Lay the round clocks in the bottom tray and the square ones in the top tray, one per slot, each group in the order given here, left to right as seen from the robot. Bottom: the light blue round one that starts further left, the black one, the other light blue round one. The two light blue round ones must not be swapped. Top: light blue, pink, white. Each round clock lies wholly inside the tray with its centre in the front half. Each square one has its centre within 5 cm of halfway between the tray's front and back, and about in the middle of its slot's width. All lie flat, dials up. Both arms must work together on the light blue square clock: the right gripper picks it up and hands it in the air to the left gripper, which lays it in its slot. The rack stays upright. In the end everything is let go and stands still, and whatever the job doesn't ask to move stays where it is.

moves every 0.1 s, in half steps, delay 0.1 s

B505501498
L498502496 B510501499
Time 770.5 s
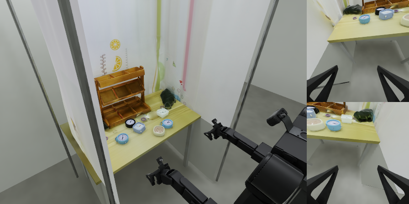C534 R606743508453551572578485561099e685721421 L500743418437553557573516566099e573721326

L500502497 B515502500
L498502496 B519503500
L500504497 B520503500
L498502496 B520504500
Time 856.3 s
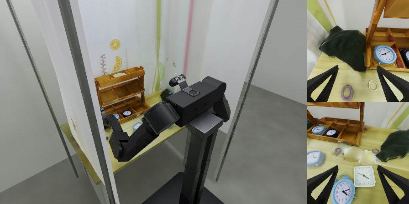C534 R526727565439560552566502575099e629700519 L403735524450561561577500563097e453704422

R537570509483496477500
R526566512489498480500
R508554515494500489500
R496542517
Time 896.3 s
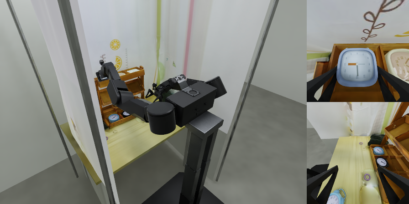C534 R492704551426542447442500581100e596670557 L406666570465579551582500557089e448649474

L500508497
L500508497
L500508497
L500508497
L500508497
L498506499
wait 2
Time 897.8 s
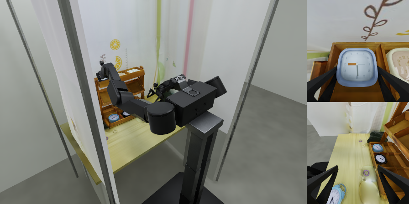C534 R495705554427546449443500582100e597675555 L406667570465579550582500557089e448649474

R479490487493498508500e472552471
R482490493495500506500
R487494494
R489496491
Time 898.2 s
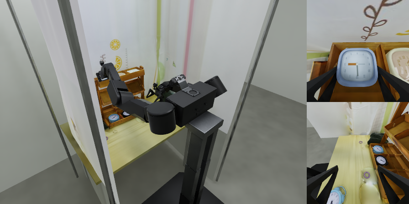C534 R494705553426543448442500582100e594684550 L406667570465579550582500557089e448649474

R491498489
R491498489
R491498489
R491498489
R491498489
R491498489
R492498493
R497500497
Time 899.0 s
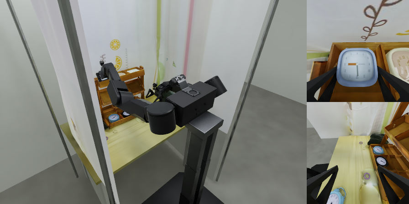C534 R493704552426542447442500581100e594684550 L406667570465579550582500557089e448649474

hold
hold
L500502500500500500514
L500502500500500500512
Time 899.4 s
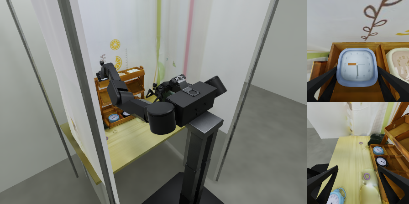C534 R493704552426542447442500581100e594685549 L406667570465579550582500557089e448649474

R517512496501508498500 L500500500500500500510
R536526492501516498500 L501500498
R573550476505522494500 L505484494505500504500
R599560480508532488500e632524445 L510466488509500508500
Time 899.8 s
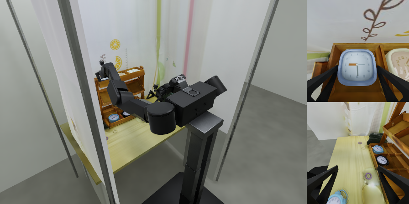C534 R493707551423541451446501584100e597688547 L406667570465579551582500557096e448649474

R607556477510532488500e639512437 L515458479519502514500
R606550470510528488500 L519458469526500519500
R596544469508530488500 L528466458529500522500
R596548472509530484500 L538472456530504523500e487584441
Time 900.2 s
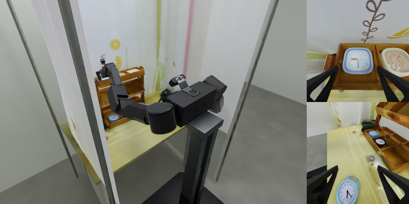C534 R514722547417550475473503596100e623693532 L409660565459569559581499558099e446660468

R593546472509528481500 L543472453533504526500e491580437
R590544475509528481500 L544474446533504526500
R583540477506526481500 L559482432530504523500
R579538476503524481500 L571492418527504521500
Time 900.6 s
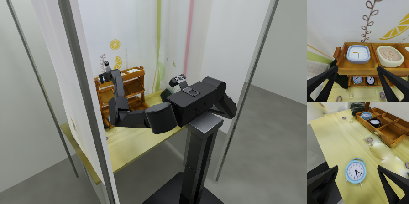C534 R532734543422562497498502600100e639693518 L415657556450549571582499558099e445676457

R543534487505514485500 L572496414523504517500
R513532490503508490500 L569498417518504513500
R482528503 L556494438514504512500
R464532496 L543494453511504509500
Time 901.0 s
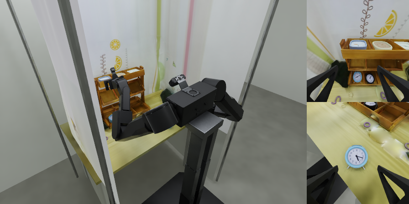C534 R540742541428569507509500600100e645692510 L426658541447534577582499557099e448690445

R475522502 L525496474506502505500
R489508506 L512498486
R499502504 L507500495
R499502504 L505500497
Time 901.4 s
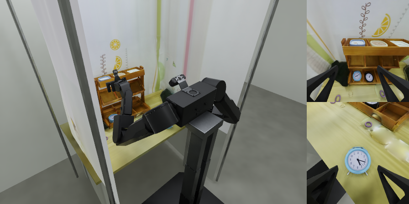C534 R537745540428569506510501600100e642696510 L430657537447531579583499556099e450694441

R499502504 L505500497
R499502504 L505500497
R499502504 L505500497
R499502504 L505500497
R499500504 L504500495
L503502497
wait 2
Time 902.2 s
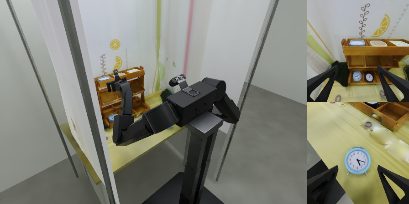C534 R536746541428569506509500600100e641696510 L430657536447530579583499556099e450694441

hold
R493508502500498500500
R486518501500496500500
R482526503
R477528499
R476530495
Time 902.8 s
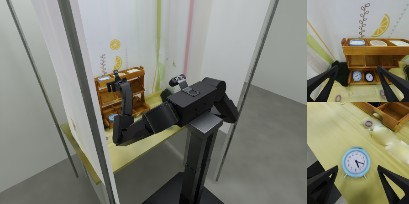C534 R534749542429570506507499600100e639697512 L431657536447530579583499556099e450694441

R474528496
R477528499
R476526498
R485518495
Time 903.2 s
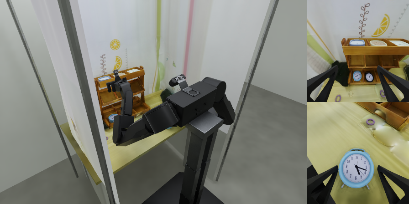C534 R530753542428570506507499600100e635701512 L431657536447530579583499556099e450694441

R492508493
R497502495499498502470
R497502495499498502470
R498504499500500500483
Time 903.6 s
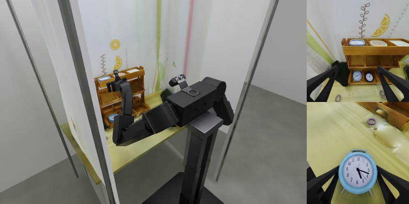C534 R529755541428569505507500600088e633702512 L431657536447530579583499556099e450694441

R498504499500500500483
R498504499498500499483
hold
hold
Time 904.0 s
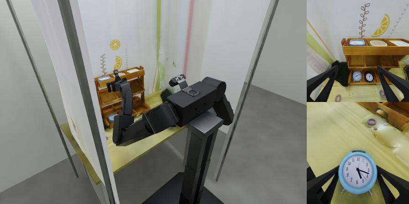C534 R529755542428569505506499600087e633702512 L431657536446530579583499556099e450694441

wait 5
R500504497
hold
R503504497
R503502497
hold
R501478498
R501454498
R495418503502502504490
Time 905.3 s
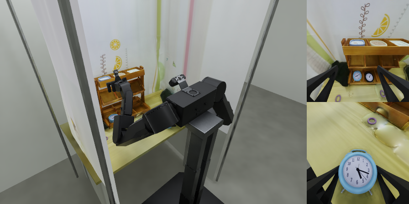C534 R528755541429570504507501600087e633702512 L431657536446530579583499556099e450694441

R488388508506504508490
R464400532511512512490
R442428545511522515490
R419452557510530516490
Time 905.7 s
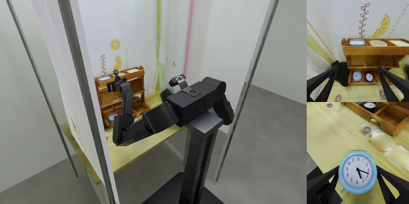C534 R527743542430571508513502599087e633701512 L431657536446530579583499556099e450694441

R406460557507532519490
R411470560507534517490
R418478564508536512490
R418478559507534514490
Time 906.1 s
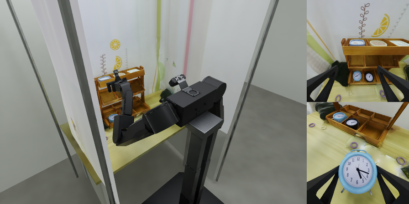C534 R510737556429563531540500592087e615712509 L431657536447530579583499556099e450694441

R413478557507534514490
R417480560508534512490
R415480559508534512490
R417482560509534511490
